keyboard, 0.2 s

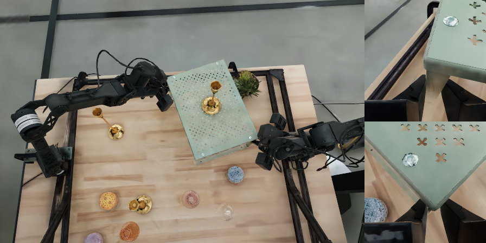R 251 850 213, -58 77 28, 41 -2 91, 13. L -56 862 428, 66 63 41, 53 -1 -85, 16. Camera 995, 0 95 31, 100 0 0

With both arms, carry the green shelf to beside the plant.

R> d9 f1 w6 q2 x13 L> d3 s3 q2 x16
